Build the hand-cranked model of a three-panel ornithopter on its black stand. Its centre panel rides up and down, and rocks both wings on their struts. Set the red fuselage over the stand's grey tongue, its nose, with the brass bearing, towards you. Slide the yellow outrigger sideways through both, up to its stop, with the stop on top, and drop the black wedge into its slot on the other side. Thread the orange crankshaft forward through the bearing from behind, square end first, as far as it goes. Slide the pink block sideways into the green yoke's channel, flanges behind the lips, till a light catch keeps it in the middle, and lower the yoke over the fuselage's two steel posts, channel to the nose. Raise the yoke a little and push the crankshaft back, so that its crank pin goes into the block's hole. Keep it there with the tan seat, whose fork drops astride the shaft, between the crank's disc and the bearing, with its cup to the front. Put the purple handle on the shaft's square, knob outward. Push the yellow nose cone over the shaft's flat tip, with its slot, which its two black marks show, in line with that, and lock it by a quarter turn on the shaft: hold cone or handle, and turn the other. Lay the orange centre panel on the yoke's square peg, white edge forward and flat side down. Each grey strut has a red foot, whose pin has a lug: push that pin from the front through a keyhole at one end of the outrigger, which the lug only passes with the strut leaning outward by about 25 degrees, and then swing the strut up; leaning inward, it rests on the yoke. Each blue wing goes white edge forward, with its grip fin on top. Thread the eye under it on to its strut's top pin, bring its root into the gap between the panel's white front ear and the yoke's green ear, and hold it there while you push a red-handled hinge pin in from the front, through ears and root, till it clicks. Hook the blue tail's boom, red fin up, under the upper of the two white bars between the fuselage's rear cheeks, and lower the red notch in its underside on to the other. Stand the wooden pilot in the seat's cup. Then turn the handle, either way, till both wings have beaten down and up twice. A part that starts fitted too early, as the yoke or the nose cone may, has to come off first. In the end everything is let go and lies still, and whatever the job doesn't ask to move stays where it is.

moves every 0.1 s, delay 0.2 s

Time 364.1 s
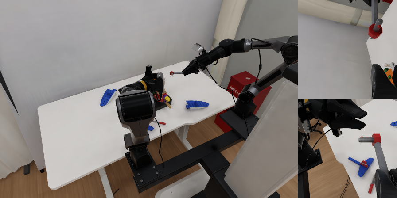C543 R542628436416549476498540591009 L511629432557522579515592464019

R500522520474515487493 L485544527475486484500
R498524523474515486493 L486546524475486484500
R497523524474515486493 L492546520475486484500
R496521525474516487493 L497544517475486484500
